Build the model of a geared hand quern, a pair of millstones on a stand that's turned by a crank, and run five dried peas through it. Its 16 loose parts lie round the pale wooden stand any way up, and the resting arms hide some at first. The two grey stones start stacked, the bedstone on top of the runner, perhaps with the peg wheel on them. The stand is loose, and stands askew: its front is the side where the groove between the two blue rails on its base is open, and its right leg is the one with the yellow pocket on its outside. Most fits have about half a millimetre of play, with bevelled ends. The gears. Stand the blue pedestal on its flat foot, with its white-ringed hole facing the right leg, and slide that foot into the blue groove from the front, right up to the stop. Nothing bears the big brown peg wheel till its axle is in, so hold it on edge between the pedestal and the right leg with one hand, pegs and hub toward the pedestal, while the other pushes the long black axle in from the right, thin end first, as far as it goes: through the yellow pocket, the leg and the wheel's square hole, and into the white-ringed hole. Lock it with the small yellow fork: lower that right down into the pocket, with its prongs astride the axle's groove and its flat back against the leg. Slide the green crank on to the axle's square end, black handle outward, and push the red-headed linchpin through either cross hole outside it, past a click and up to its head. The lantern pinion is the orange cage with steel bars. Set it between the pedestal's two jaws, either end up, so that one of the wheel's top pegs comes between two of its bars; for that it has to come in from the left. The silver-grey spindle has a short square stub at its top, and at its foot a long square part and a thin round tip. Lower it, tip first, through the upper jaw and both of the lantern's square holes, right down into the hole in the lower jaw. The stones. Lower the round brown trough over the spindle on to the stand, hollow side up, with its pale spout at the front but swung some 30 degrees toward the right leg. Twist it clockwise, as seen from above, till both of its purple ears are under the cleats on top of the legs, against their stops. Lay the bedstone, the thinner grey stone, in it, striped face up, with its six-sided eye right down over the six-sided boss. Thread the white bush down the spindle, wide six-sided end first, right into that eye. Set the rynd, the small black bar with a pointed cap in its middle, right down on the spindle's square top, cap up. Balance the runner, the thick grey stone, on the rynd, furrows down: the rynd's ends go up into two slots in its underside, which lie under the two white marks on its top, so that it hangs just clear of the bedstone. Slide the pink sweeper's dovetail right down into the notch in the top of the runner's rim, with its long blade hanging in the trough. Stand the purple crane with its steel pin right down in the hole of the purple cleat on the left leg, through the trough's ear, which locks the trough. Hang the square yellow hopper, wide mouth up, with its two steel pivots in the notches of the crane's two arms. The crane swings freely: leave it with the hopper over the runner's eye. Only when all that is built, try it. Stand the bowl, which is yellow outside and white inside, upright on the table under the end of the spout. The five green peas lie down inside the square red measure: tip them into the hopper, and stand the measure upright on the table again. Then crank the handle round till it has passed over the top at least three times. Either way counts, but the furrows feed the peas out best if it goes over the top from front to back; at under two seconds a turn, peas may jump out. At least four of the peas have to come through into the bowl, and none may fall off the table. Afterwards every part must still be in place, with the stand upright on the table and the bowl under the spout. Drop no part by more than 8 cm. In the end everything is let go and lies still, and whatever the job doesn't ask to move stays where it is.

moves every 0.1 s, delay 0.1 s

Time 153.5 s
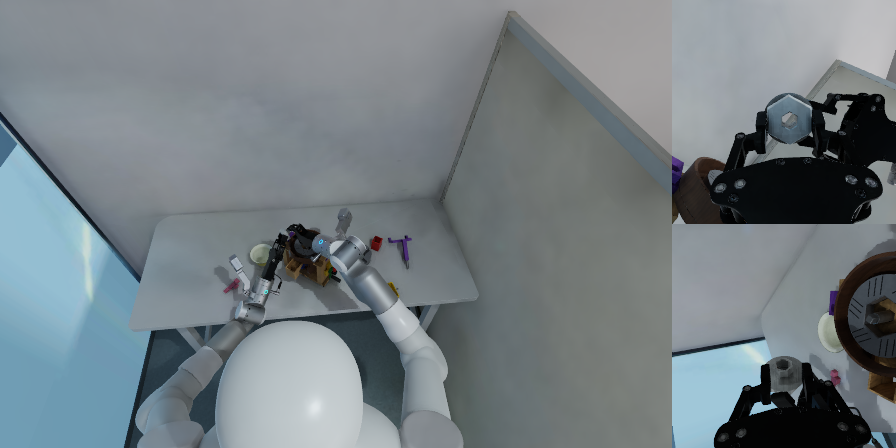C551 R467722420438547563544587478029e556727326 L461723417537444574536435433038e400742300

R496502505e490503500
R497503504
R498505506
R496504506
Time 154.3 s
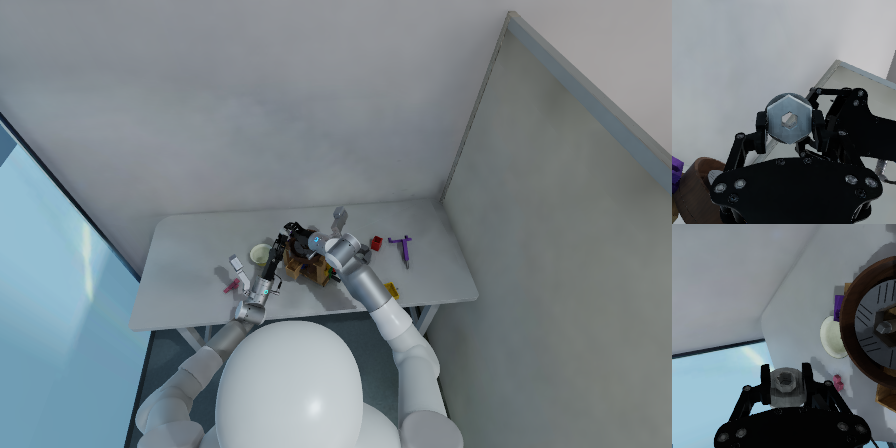C551 R465723423438547563544587478023e552727326 L461723417537444574536435433038e400742300

R499500501501500500471
R500500500500500499483
R500500500500500500483
R500501500500500500483
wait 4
L500500500500500500514
L500500500500500500508
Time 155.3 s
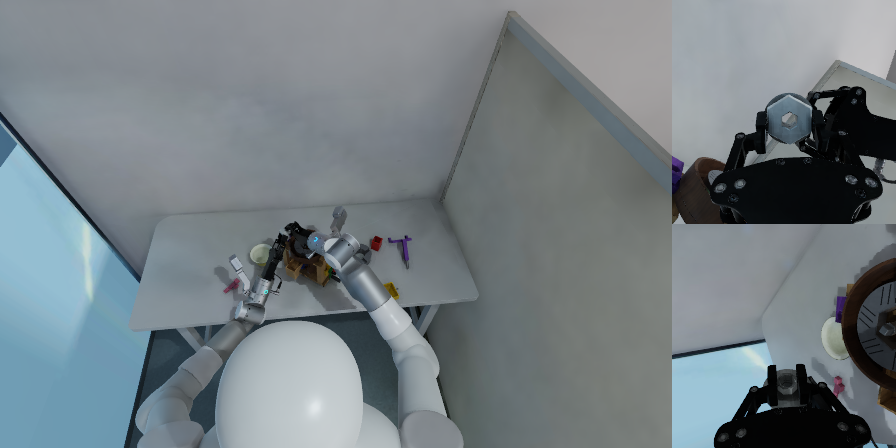C551 R464723423438547563544587479017e552727326 L460723417537444574536435433041e400742300

L500500500500500500506
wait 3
L499502498
L498503496
L493509491499500501500
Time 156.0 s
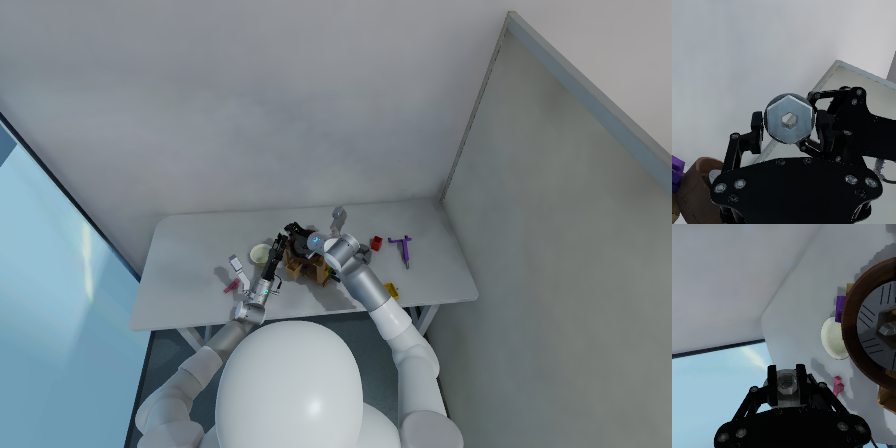C551 R464724423438547563544587479017e552727326 L460724417537444574536435433045e398742299

L489514488498500502500
R502501501503500496490 L481524493494501507500
R504502502506500492490 L476531498491502512500
R507504503512500484490 L468537507487503519500
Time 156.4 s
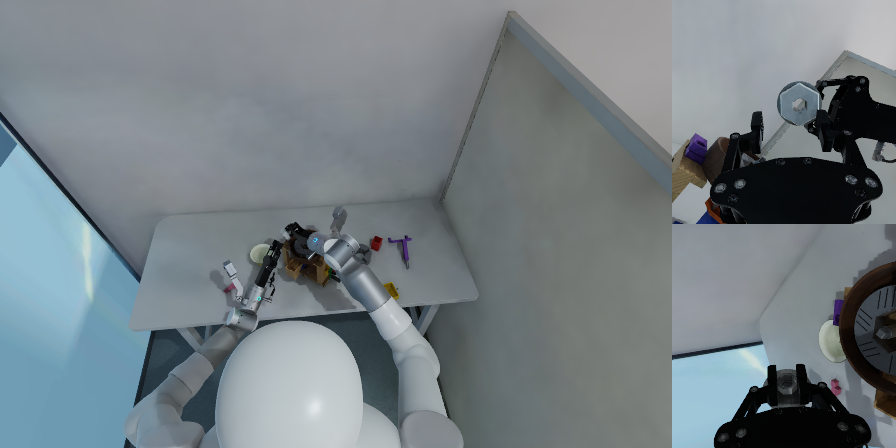C551 R466725424443548567551584484017e553726327 L452735415545458579543433440045e389738295

R510505504517499478490 L465540514484505522500
R510507502519499476490 L463534516486504522500
R510508502520499475490 L465532516487503521500
R508509502520499474490 L475524512490503515500
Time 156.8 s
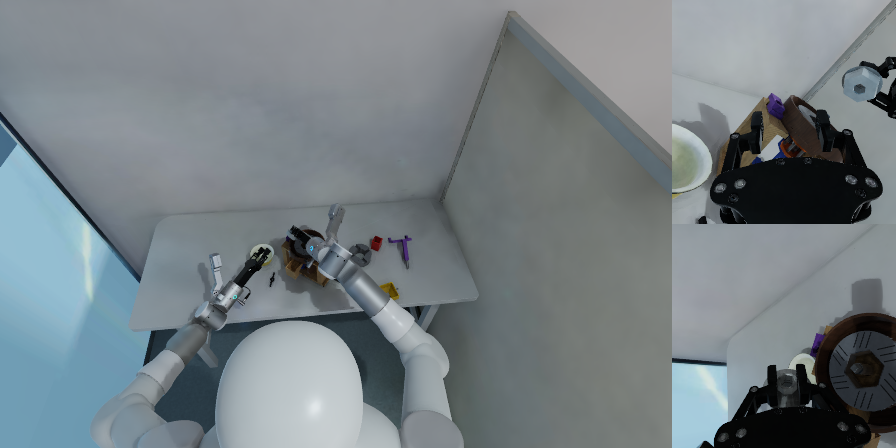C551 R471728426459543580577563506017e558725327 L438750420557490581559435451045e380730294

R509510502520499473490 L482514509494502510500
R508511501520499474490 L493507503497501505500
R509511502520499474490 L498502501e501502498
R508512501518499475490 L501502499e502504498
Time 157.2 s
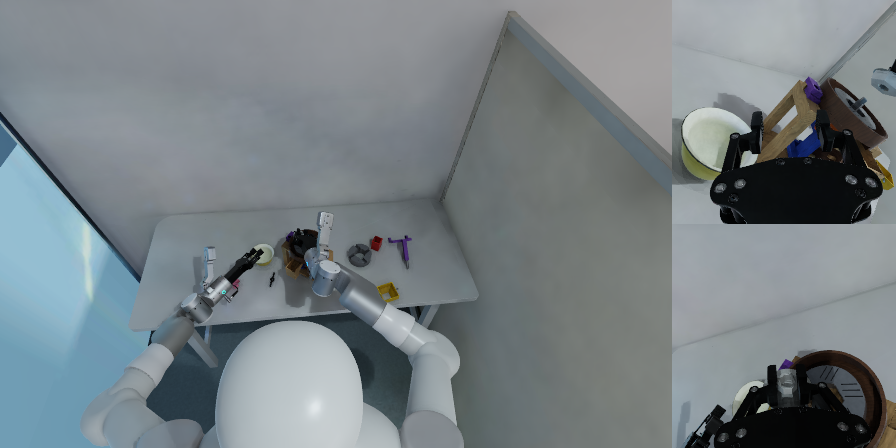C551 R475732427472529592594526521017e561723327 L435752422558498581562437453045e378727295

R508511501518499476490 L502501499
R506509501513500483490 L502502499
R505508501508500489490e500503498 L502501499
R503502501504500494490e499504498 L501501499
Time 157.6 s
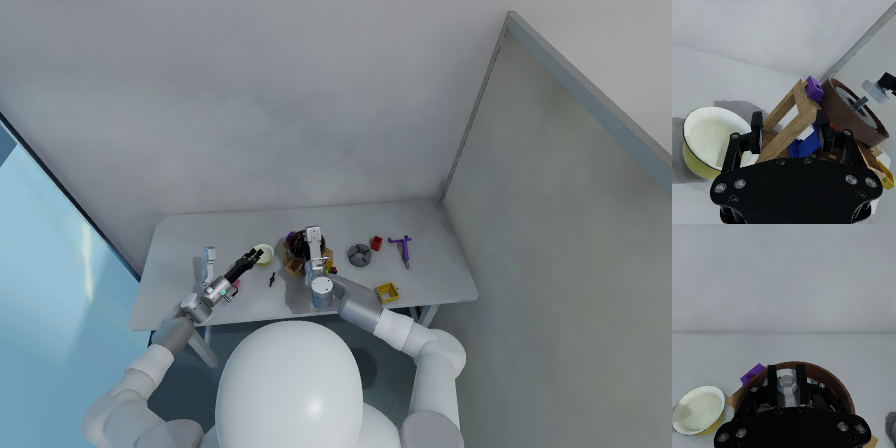C551 R477734428477517596597502524017e563723327 L435752422558498581562437453045e378728295

R501504500
hold
hold
hold
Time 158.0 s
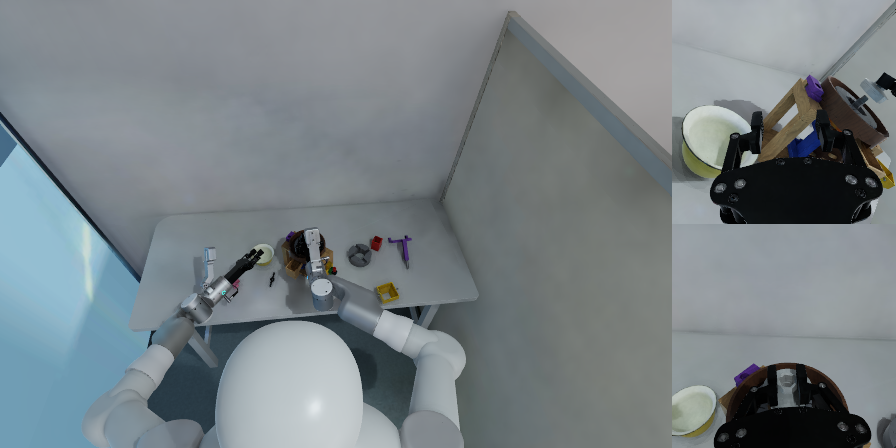C551 R478735428477518596597500523017e562724326 L435753422559498581562437453045e378728295

hold
R500502500
R500504500
R499509500
R499513500
R499511499
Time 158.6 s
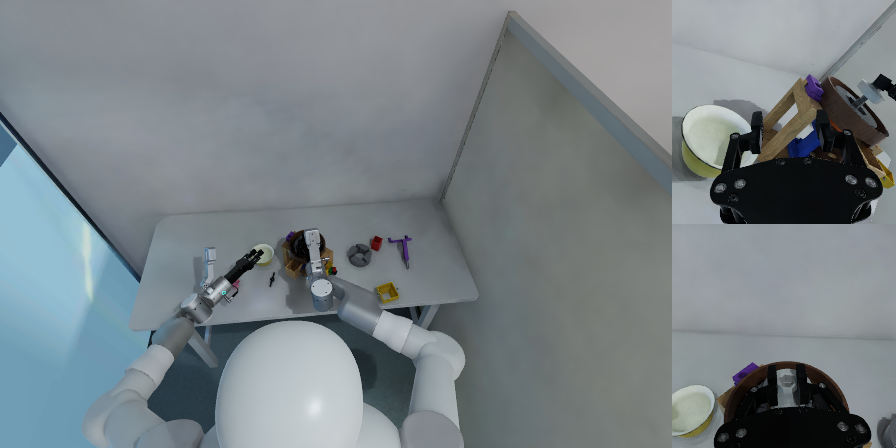C551 R478738428477518596597500523017e562724326 L435753422559498581562437453045e378728295

R500510499
R499510500
R500511500
R500507499
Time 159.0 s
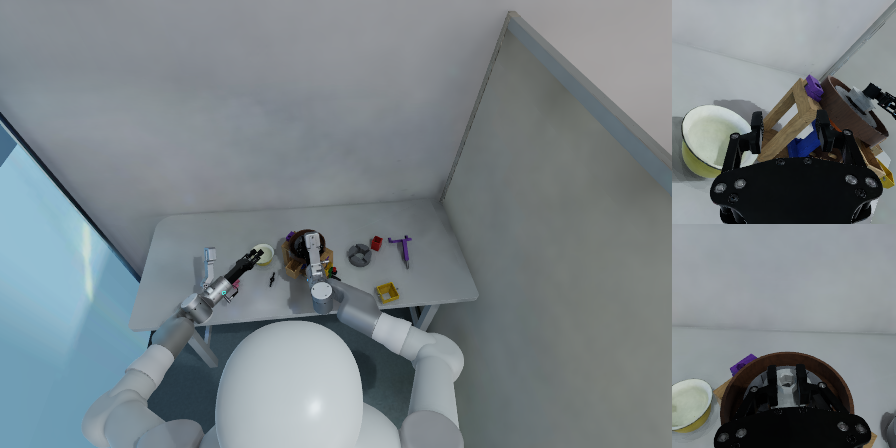C551 R478741428477518596597500523017e562726325 L435753422559498581562437453045e378728295

R500507499
R500508500
R499508500
R500507499
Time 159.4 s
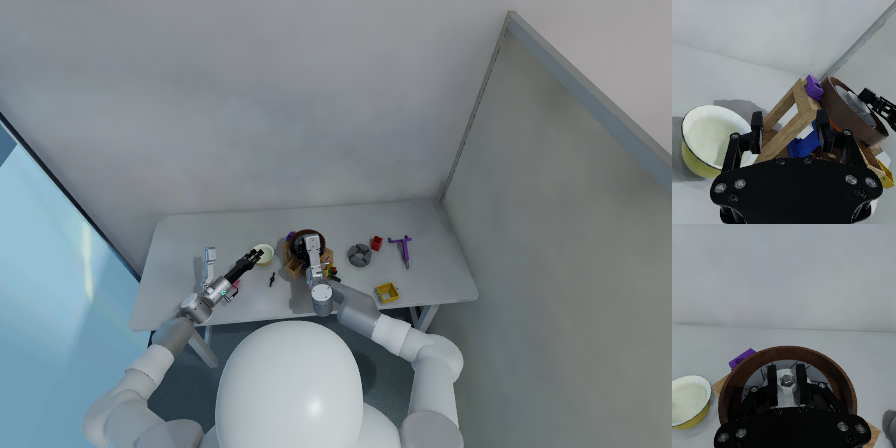C551 R478744428477518596597500523017e561726325 L435753422559498581562437453045e378728295

R500505499
R500503500
hold
hold
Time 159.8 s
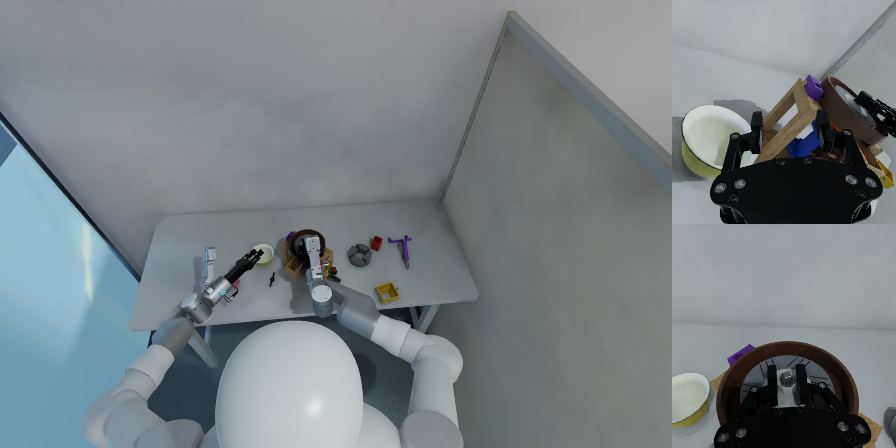C551 R478745428477518596597500523018e561727325 L435753422559498581562437453045e378728295

hold
R500501499500501500514
R500501499500501500505
hold
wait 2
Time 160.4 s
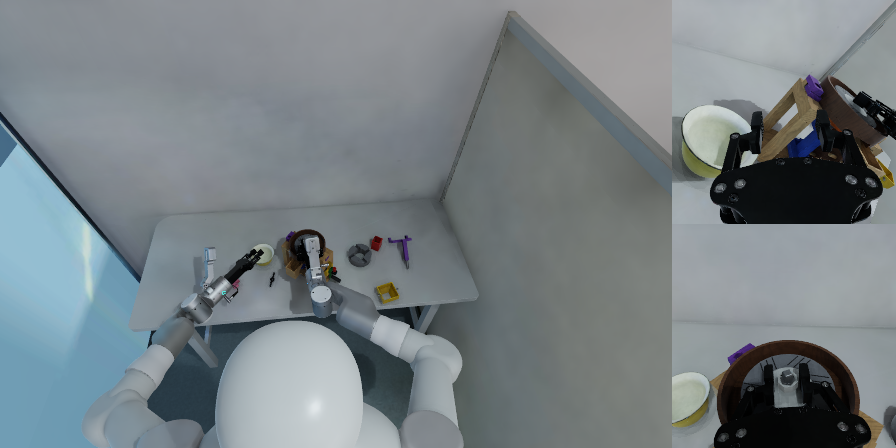C551 R477745428478518596597500523023e561727325 L435753422559498581562437453045e378728295

hold
hold
R500499497 L502504497499499503467
R501499493 L503508495498497507467
R509497486500498501500 L504516488496495514478
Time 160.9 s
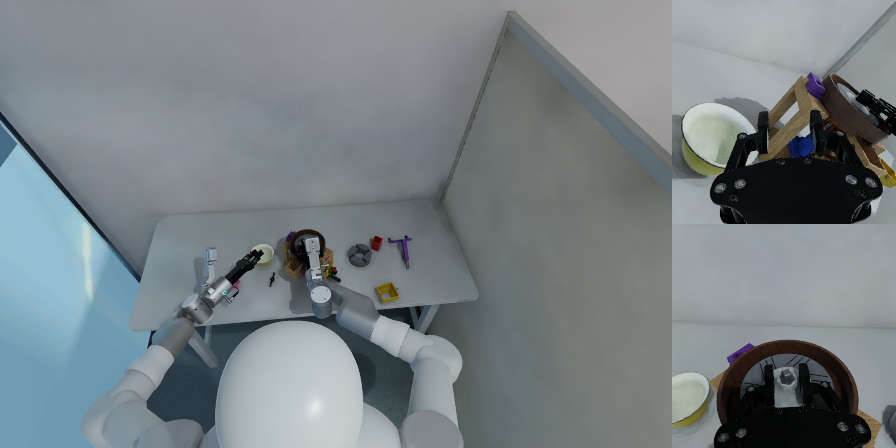C551 R478744427478518596597500522023e564727323 L436754421557502582566440456018e377727294

R518496482500497501500 L506523483495494520495
R535497483500496503500 L509526479494493524500
R547496484500494505500 L510527478493492526500
R559498484500493506500 L511527477493492526500
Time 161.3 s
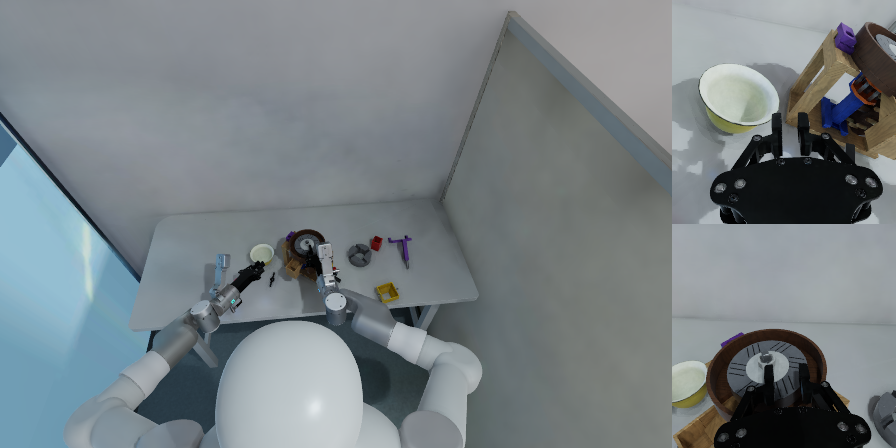C551 R491744420471517594596504529023e578725316 L438766414541528587588463470013e373724291

R561500482500493507500 L511526477494492525500
R559507481500493508500e546491454 L513525479494493523500
R553511481500492508500e537491456 L513523481494494522500
R540513486499494506500 L511515486496496515500
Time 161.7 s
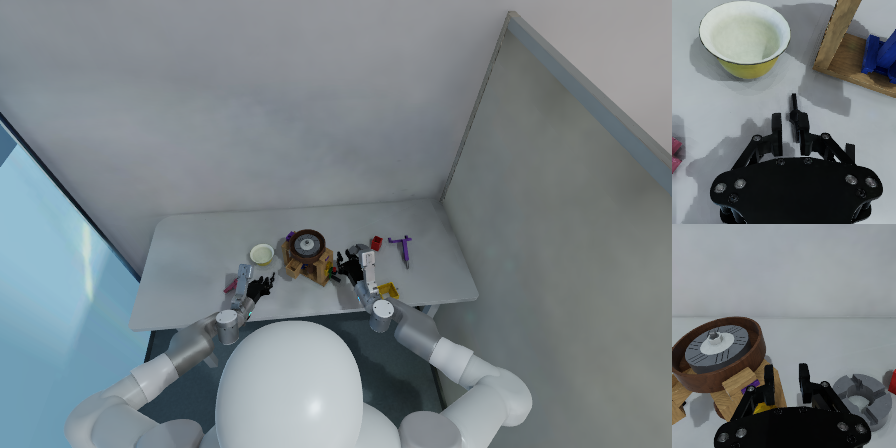C551 R513746413457512589590515541023e597721303 L441777406515548586599495485013e375725293

R528509492500496504500 L510509491498497509500e511510505
R513504497 L504505496499498505500e507508502
R507502500 L504502498
hold
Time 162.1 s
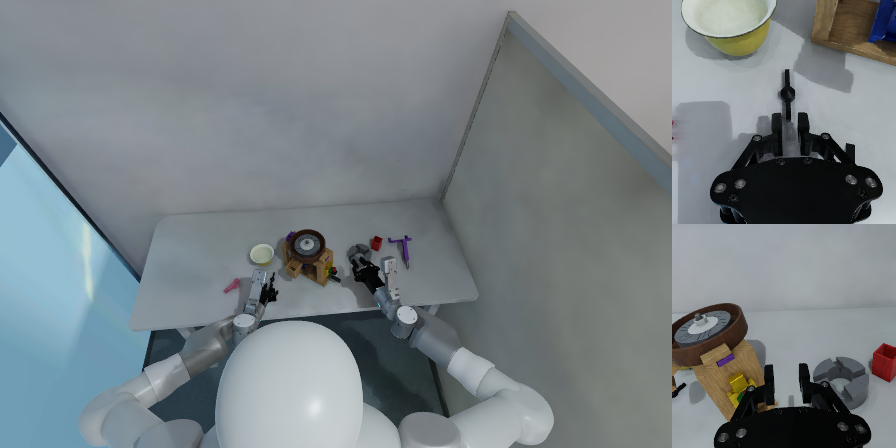C551 R520748411454511588588518544023e602719296 L443780403510551585599503487013e378728295

hold
hold
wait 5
L501498502495500500500
L501497505490500501500
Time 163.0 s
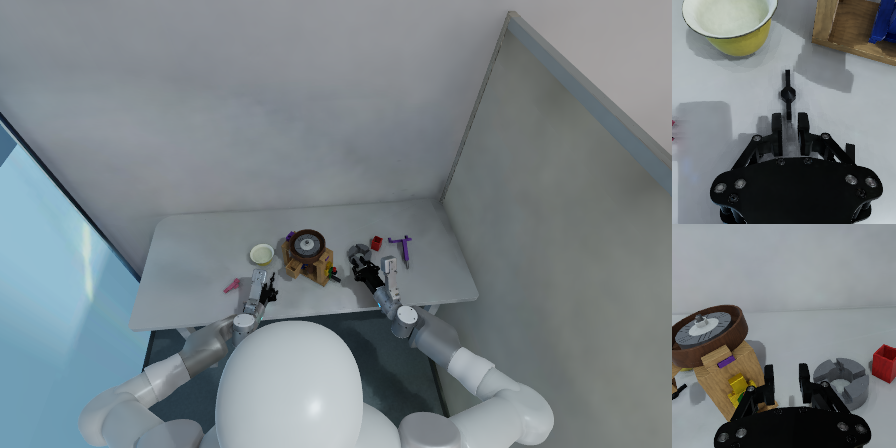C551 R521748411454511588588519544023e602719296 L443780403509557582599503487013e379726298

L502491512485500502519
L503490514479500503519
L504486515484500501512
L504487514490500500500
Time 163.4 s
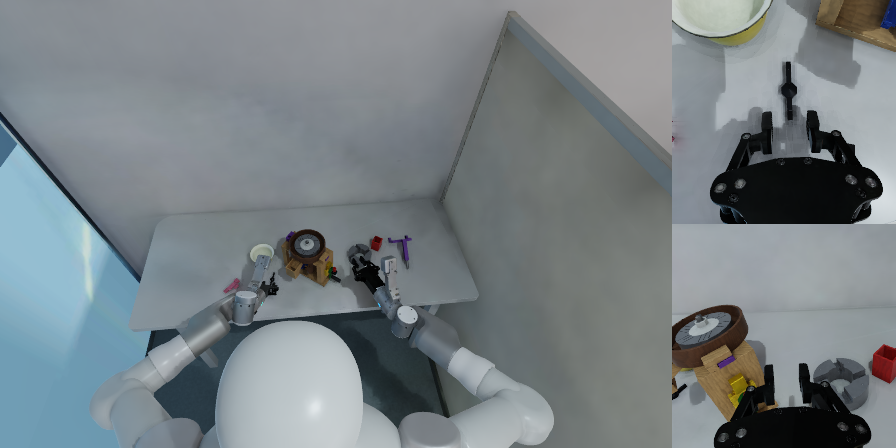C551 R521748411454511588588519544023e602719296 L444778407508576565599502486030e383724305

L501495506494500501500
L502496504
hold
hold
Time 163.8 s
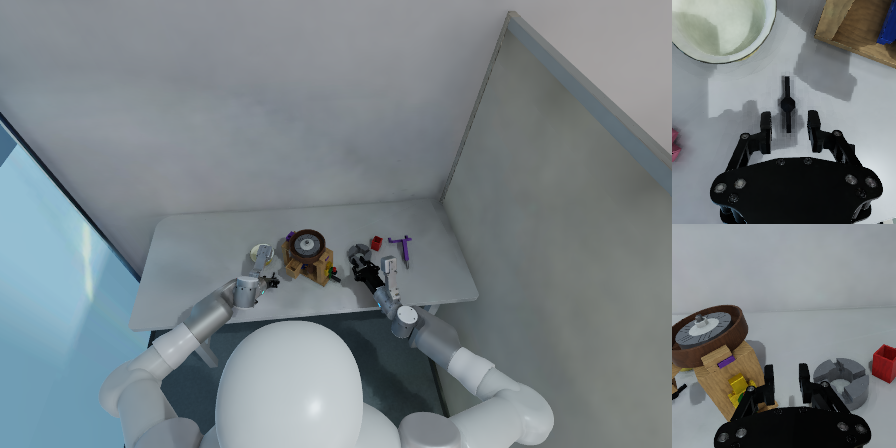C551 R521748411454511588588519544023e602719296 L444777408507578562599502486030e385723308

hold
L500503502
L500506504500500499500
L501510507
L502513510501500499500
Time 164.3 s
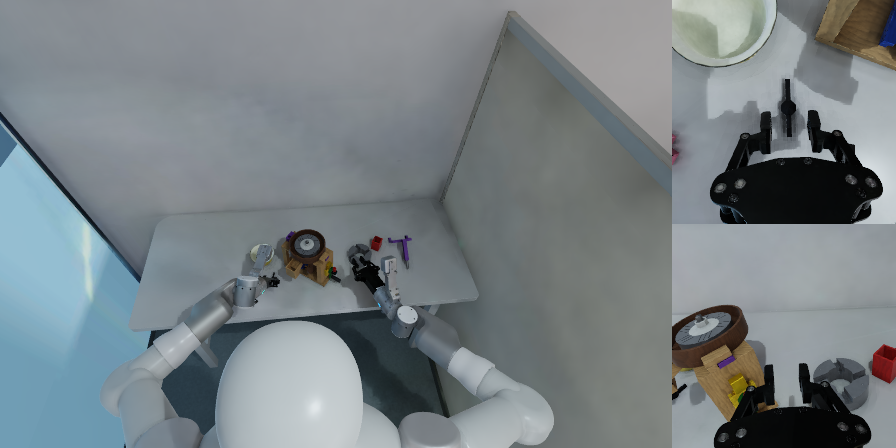C551 R521748411454511588588519544023e602719296 L444779410508578563599501486030e386723309

L502513509
L501511507
L501508505
L502505503
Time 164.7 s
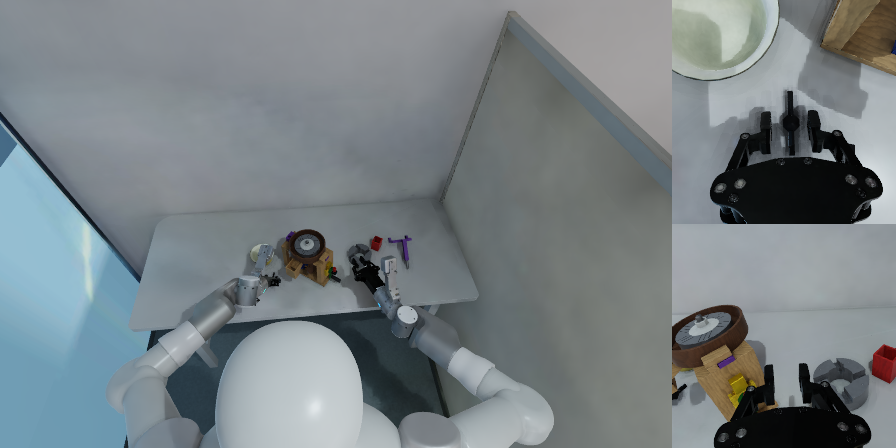C551 R521748411454511588588519544023e602719296 L444783413508577563599501486030e388724310

L501502502500500499470
L501500501500500499470
L500499501500500500481
L500499500500500500487
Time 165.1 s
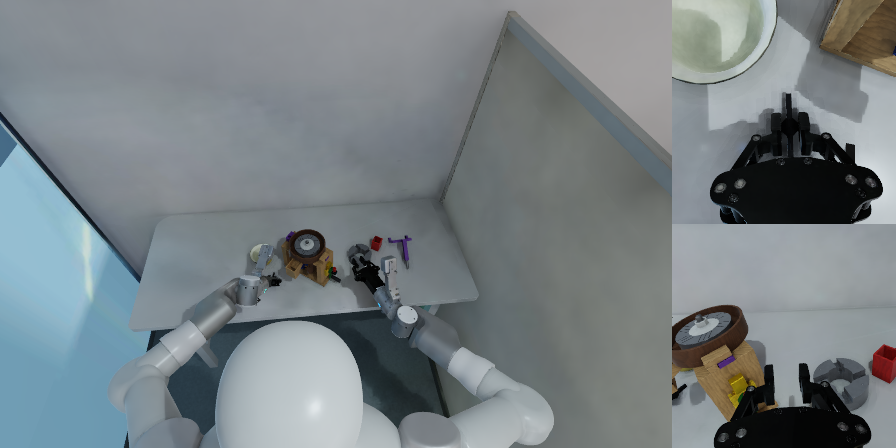C551 R521748411454511588588519544023e602719296 L445784414509577563599500486014e388724310

L500500500500500500488
L500500500500500500487
L500497500
L500494500
L500484500
L500476501
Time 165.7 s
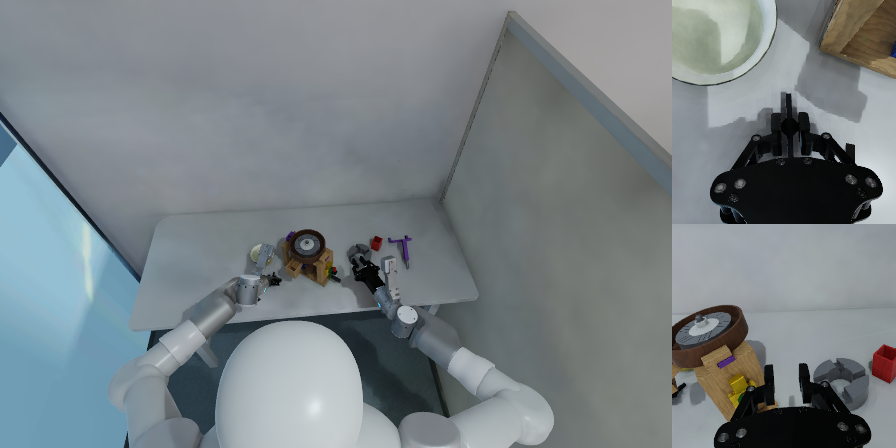C551 R521748411454511588588519544023e602719296 L445781413509578562599500486014e388723310

L500476502
L500480501
L499489501
L500496501
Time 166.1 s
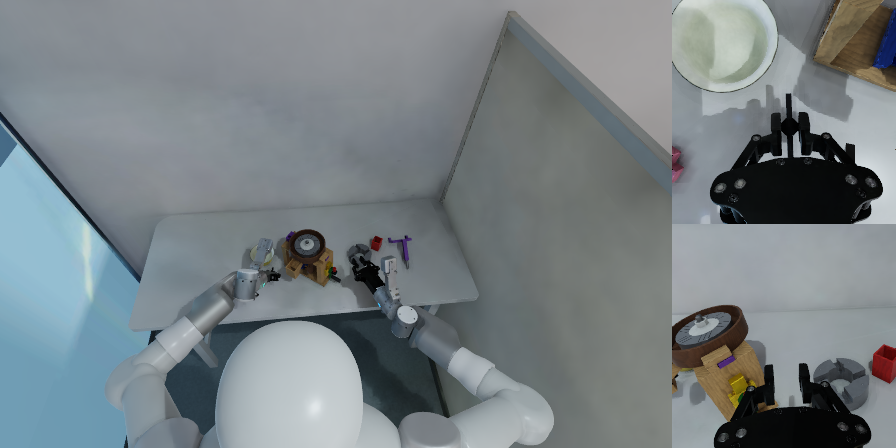C551 R521748411454511588588519544023e602719296 L445774414509577563599500486014e387721311

L499500500
hold
R495496499503497497500 L503492499501501497490
R489492498506494495500 L507484498502502494490
R480485497512487491540 L514467497505505489490
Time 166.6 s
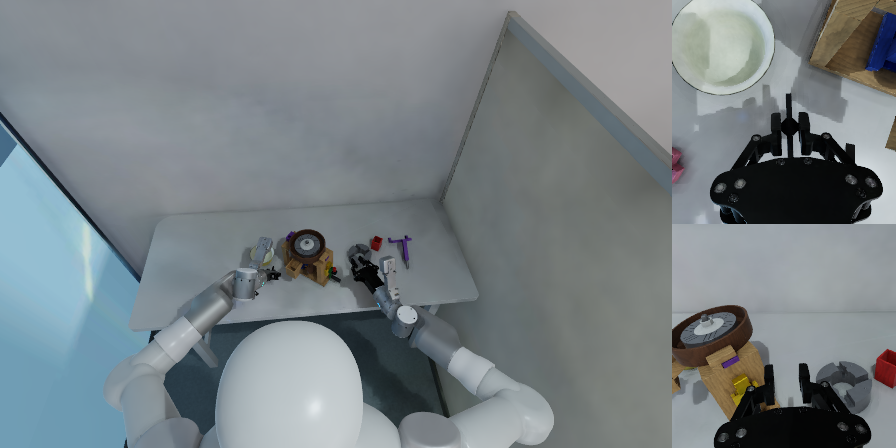C551 R517745410447507585585510552028e602718297 L447769413516575564598494483014e384720309

R473479496517482487540 L520455495507507484490
R470476496519480486536 L522448495508509480490
R468475495519479485517 L524447493508510479490
R468474496520479485506 L526447493509510477490
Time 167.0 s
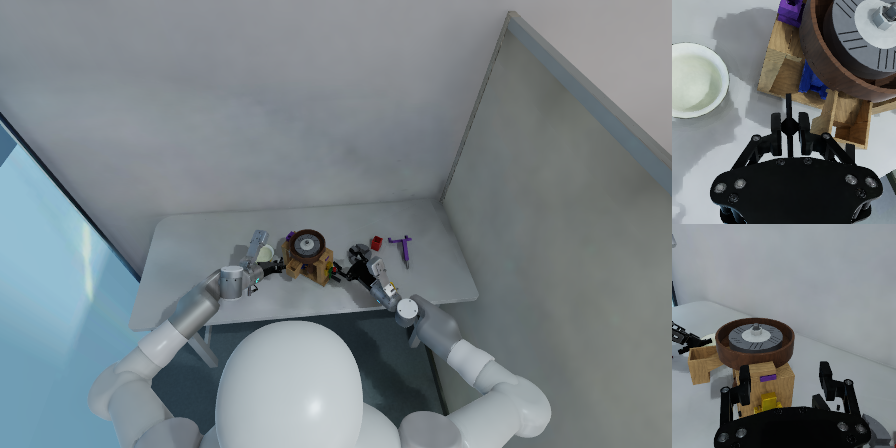C551 R503735407424499565563476574069e599716303 L459747411545557568589469467014e379719304

R468472497520478486500 L529448493510510475490
R469474497519479486500 L529455492510511475490
R471475497519481486500 L530460491509512475490e504516493
R478481499514486490500 L529469493508511476490e510520496
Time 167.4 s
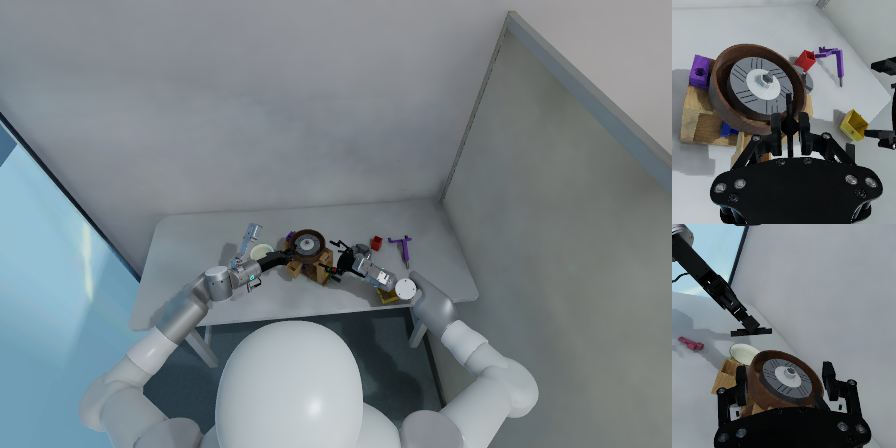C551 R492726404409500541535448578069e595714310 L470729408570528565569449449014e378721301

R486486501509491494500e488499514 L529474494508510477490
R493495501505496497500e493502506 L521485495506507484490
R498497501 L513492497503504489490
R501502501 L506497499501502495490
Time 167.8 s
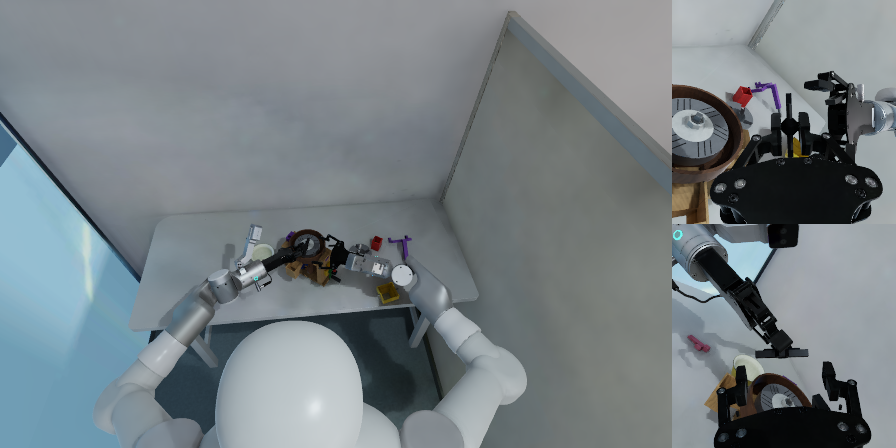C551 R488722404406502534526439575069e592713314 L480721406581502558547439436014e382726301

R500502500 L502500501
hold
R500502500
hold
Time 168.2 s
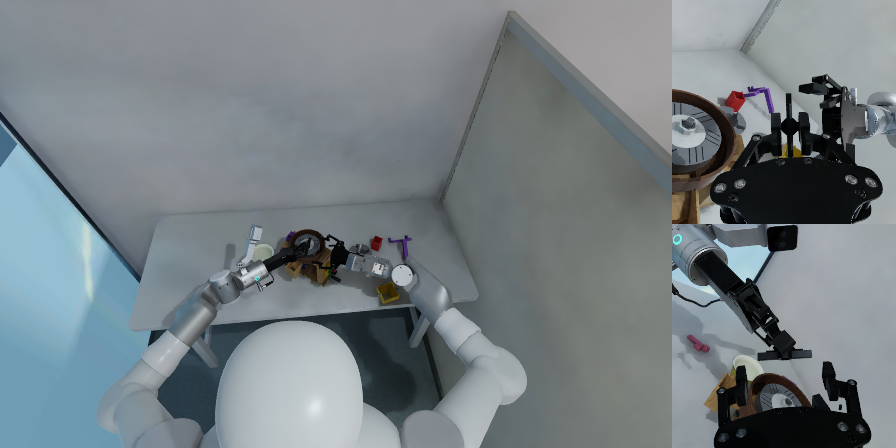C551 R488722404406502534526439575069e591713314 L480721406582502558547439436014e382727301

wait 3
R497500502
R494500503500500499500
R490500505500500498500
R490499506
R491498505501500499500
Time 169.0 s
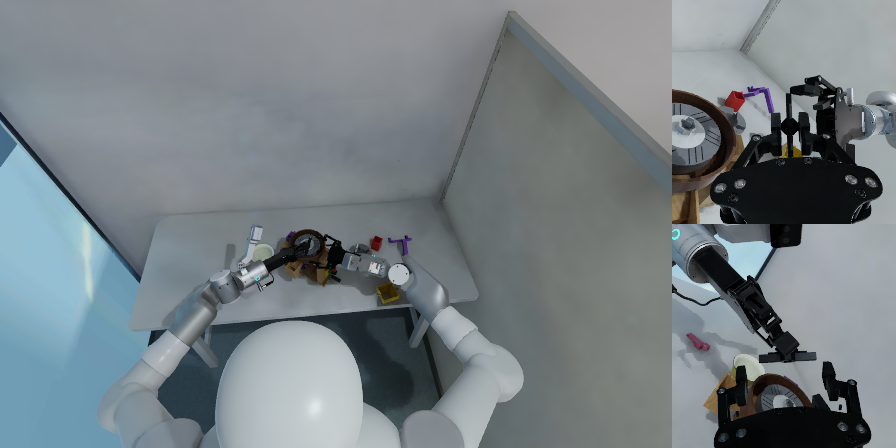C551 R484723405406503534525439575069e590713316 L480721406582502558547439436014e383727301

R495499504
R495499503
R494499503
R493499503
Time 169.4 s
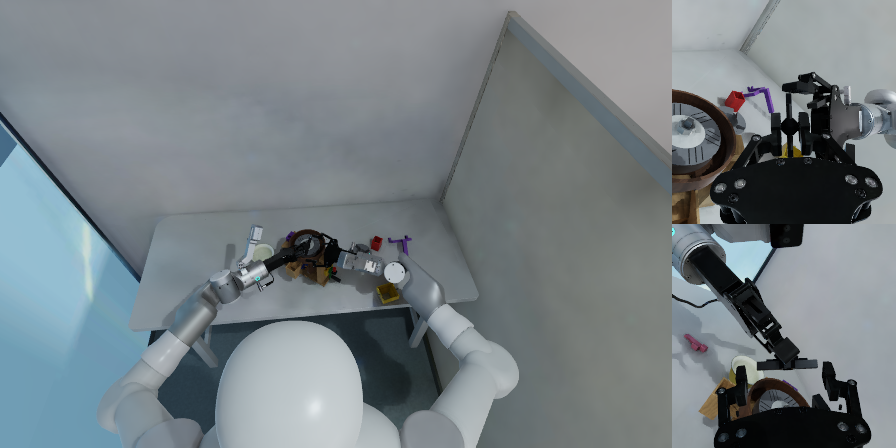C551 R482723406406504534524438575069e588714317 L480721406582502558547439436014e383727301

R496499503
R497499503
R497499503
R498499501500500499460
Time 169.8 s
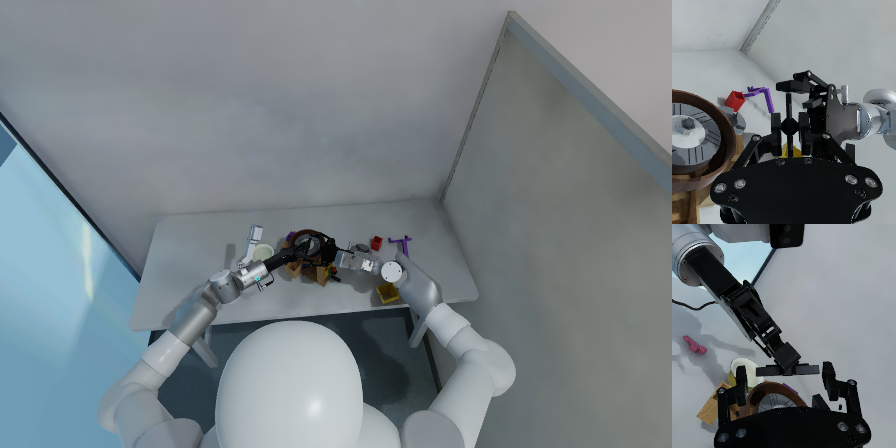C551 R480723407406504534524438575069e587714318 L480721406582502558547439436014e383727301

R499499501500500499460
R499499500500499499460
R499499500500499500460
R499499499500500500460
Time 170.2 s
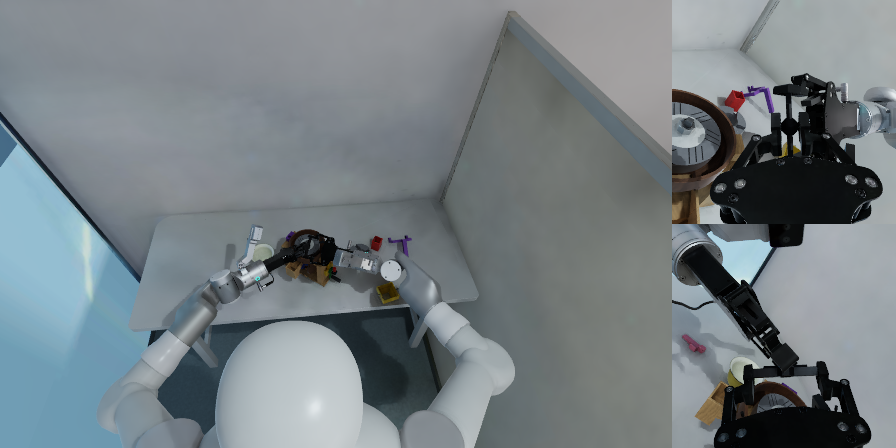C551 R480723407406504534524438575057e586713319 L480721406582502558547439436014e383727301

hold
hold
hold
hold
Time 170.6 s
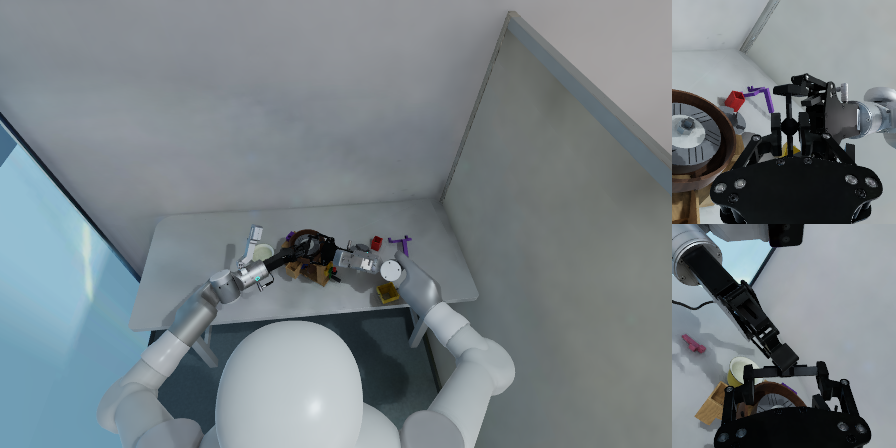C551 R480723407406505534524438575057e586713319 L480721406582502558547439436014e383727301

hold
L500500500500500500514
L500500500500500500508
L500500500500500500505
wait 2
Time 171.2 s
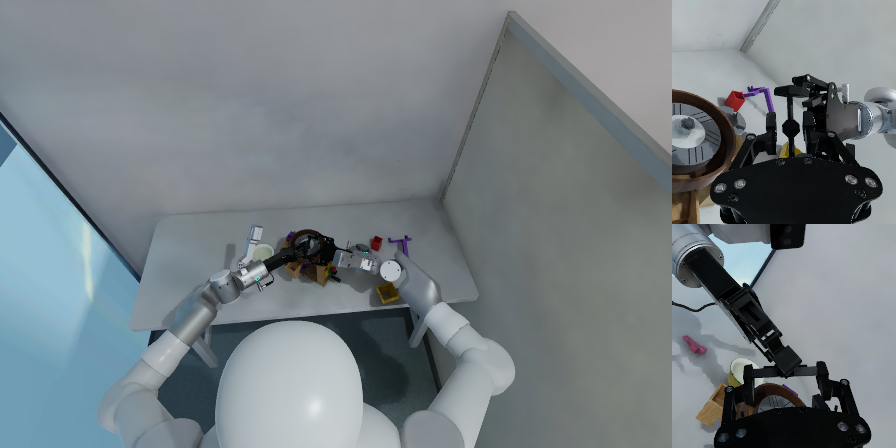C551 R480723407406504534524438575057e587713319 L480721406582502558547439436021e382727301

hold
L497499498
L494499496
L483502492
L475504490
R500502502503498497490 L461512496
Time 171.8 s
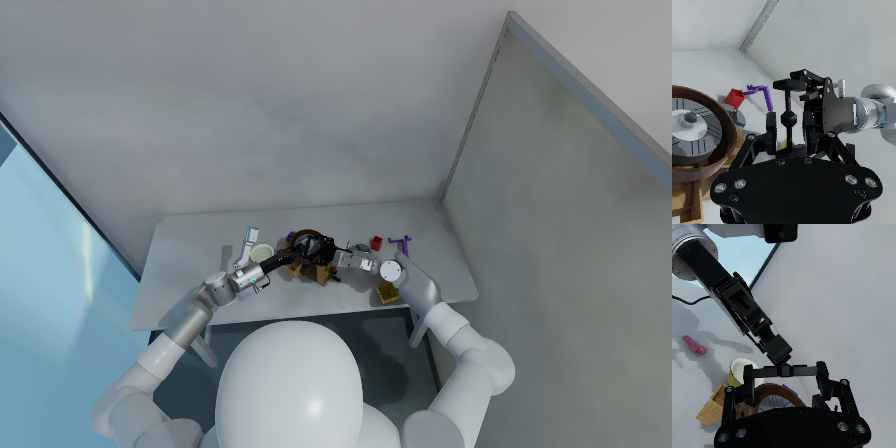C551 R480723407406504534524438575057e586713319 L475721403582502558547439436021e379726298

R500503504507497493490 L453519501
R499503507514495487490 L444527508
R498504509518493482490 L442530511
R498504511520492479490 L443530513
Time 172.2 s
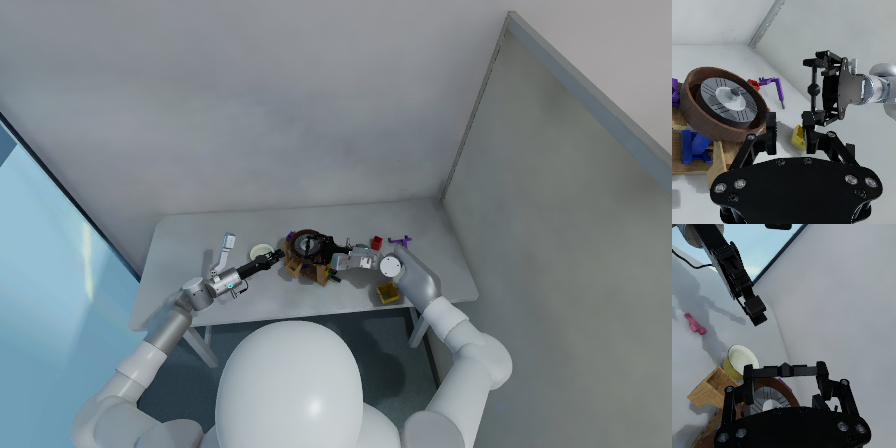C551 R480726410406519528502420560057e583709323 L452731405582501557546439435021e374723292

R498505511522491478490 L447529512
R498505511522491478490 L461522509
R498505511522491478490 L473514507e503504501
R498504511522490478490 L487506503e503504500
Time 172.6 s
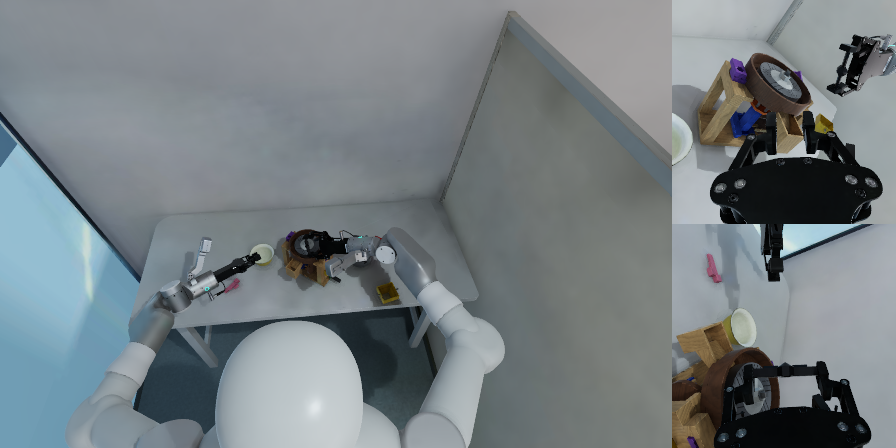C551 R479729413411538525471410532057e578702328 L438738407582502557547440436021e373723291

R497504511522491478490 L496502501
R497504511522491478490
R497505509522490478490
R497505509522491478490
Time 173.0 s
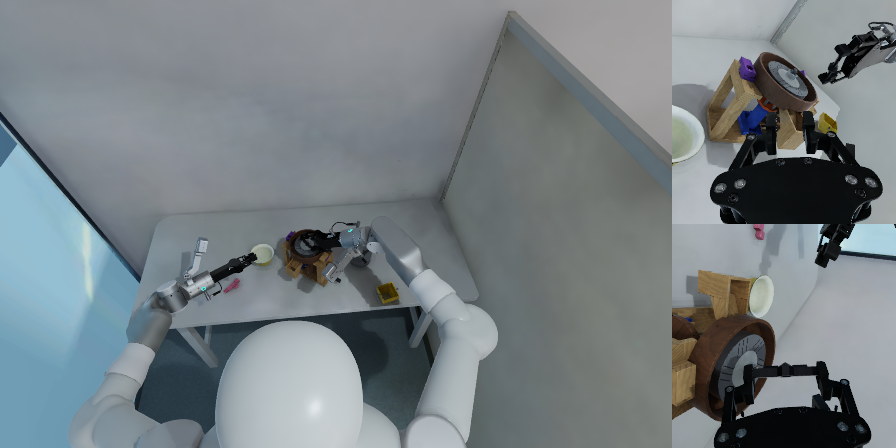C551 R479733418423556530440420497057e573696332 L437739408581502558547439436021e373724291

R496505509521491478490
R494505508521490478490e490492505
R495506508522490478490e491494504
R494506507521490479490
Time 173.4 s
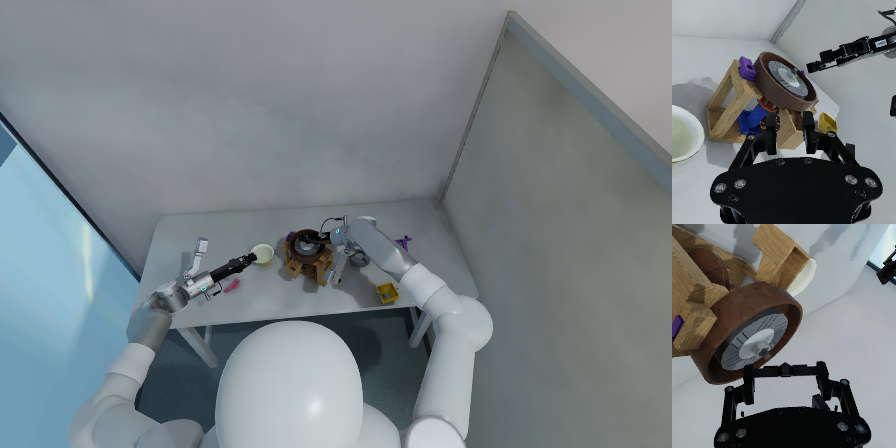C551 R479736422439568542421450465057e569691334 L437739408581502558547439436021e373724291

R494506507522490478490
R494506507521490479490
R495507506519491480490
R496505504514493485490
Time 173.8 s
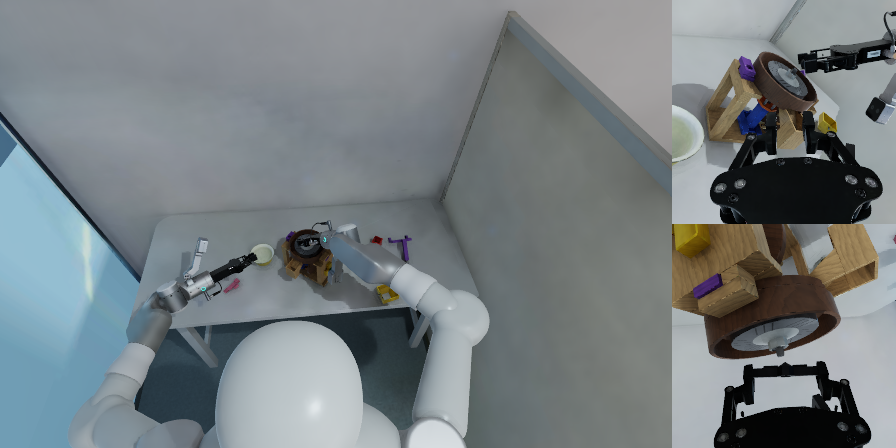C551 R478740427455568558418494443057e566688335 L437739408581502558547439436021e373724291

R496503501509495490490
R498500501505498496490
R498500499
R499500499
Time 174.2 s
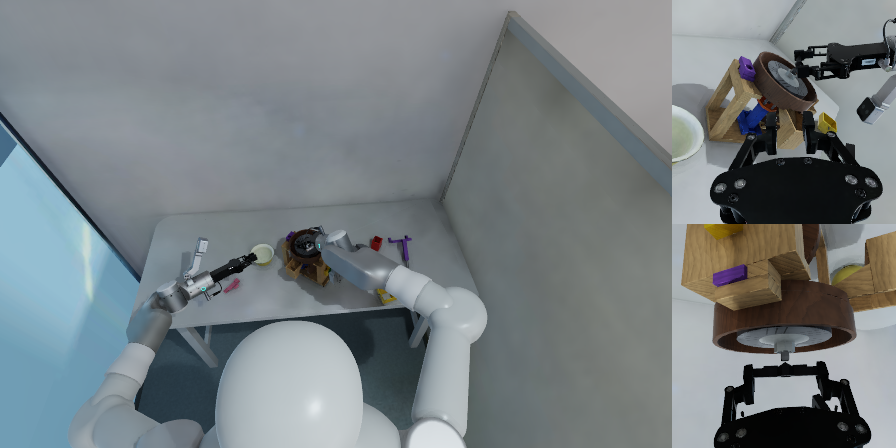C551 R477740427457567561419502441057e565687335 L437739408582502558547439436021e373724291

hold
hold
R499498499497500503490 L507495499504501503500
R498497498495500507490 L513490497507502507500
R498494496490501516490 L525480493513504514506
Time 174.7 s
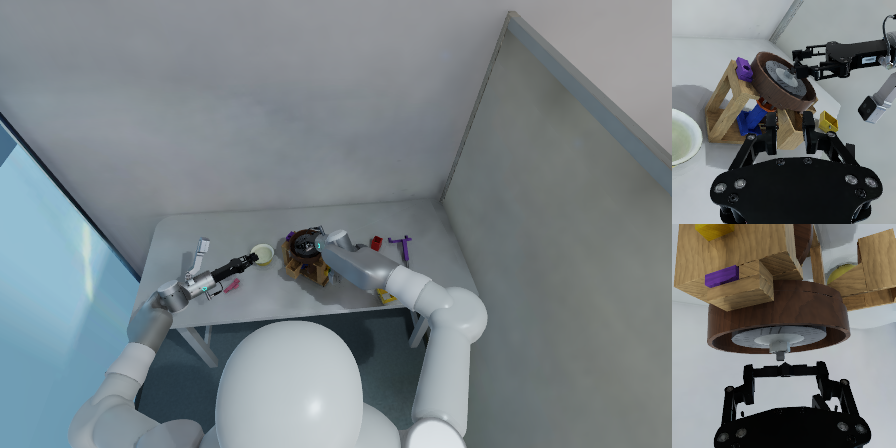C551 R475739425451567556420492441057e566688335 L441736407583505556550448431022e373722292

R497493493485501522490 L533473490518505519506
R498492494483502525490 L538468489520506520500
R497492493482502526490 L538469489520507521500
R498493492482501527490 L529475492515505515500
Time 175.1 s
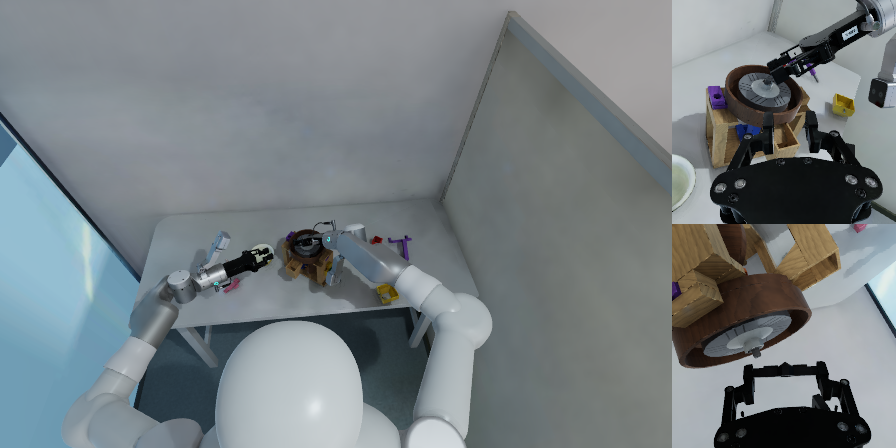C551 R473735422429558540430449450057e569693333 L456725403584515552554483417026e372718294

R497493493482501527490 L519482495510503509500
R497494493482502526490 L508494497505501505500
R497493492482502526490 L502498499
R497494491482501527490
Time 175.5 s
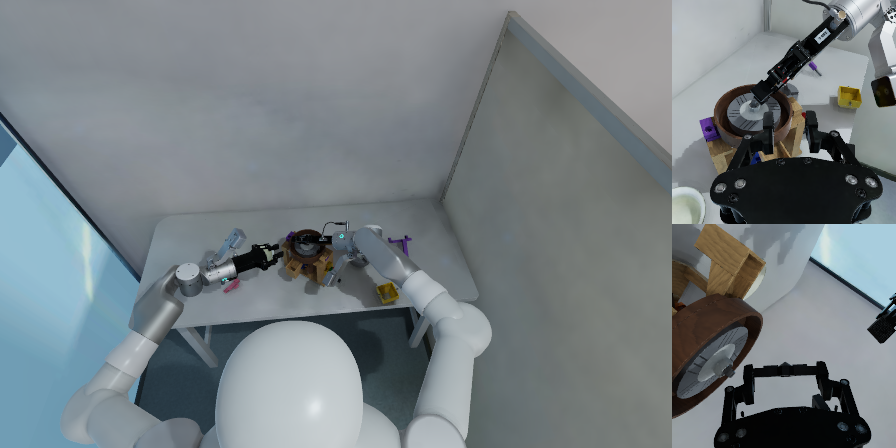C551 R472732418413539530452419467057e571700332 L460722402584517551553492415026e371716295

R497495492482501527490
R496496492481501526490
R494494491481501526490
R494494491482501527490
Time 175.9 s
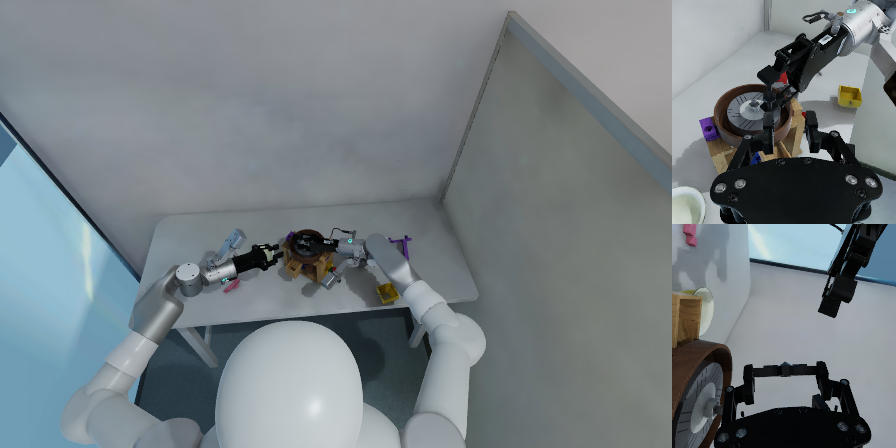C551 R470728414403506524493400497057e570711329 L460722402584517551553492416026e371716295

R494495490482501527490
R494496490481501527490
R494495489482501527490
R493495489483500525490
